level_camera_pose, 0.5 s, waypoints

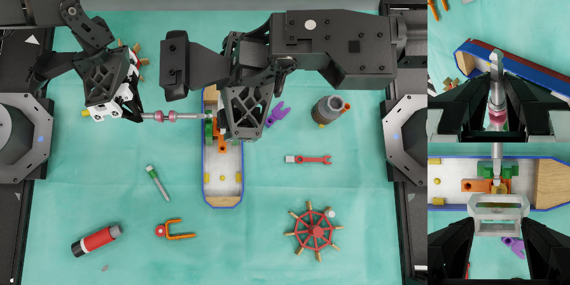R 19 478 155, -24 97 0, -1 0 100, 39. L -150 539 157, 26 83 -49, -1 51 86, 11. Camera 687, -1 98 19, 100 1 0
R505620289476597500499500600039 L463635289526583451499551586011

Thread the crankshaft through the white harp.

R504623288478598499499501600023 L463635289526583451499551586000
